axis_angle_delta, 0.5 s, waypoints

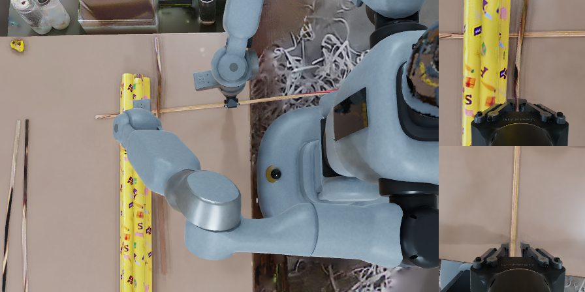R 303 -152 26, 0 0 -100, 13 -99 0, 21. L 504 -6 35, 0 0 -100, -100 -7 0, 6. Camera 333 203 1361, 0 -17 -99, -100 1 0

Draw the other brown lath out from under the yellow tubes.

right position: 0.0 0.2 -0.8; rotation: -0.02 0.16 -0.99 0.5; gripper: 2.0
left position: 0.7 0.0 -0.7; rotation: -0.62 -0.43 0.66 0.2; gripper: 0.1
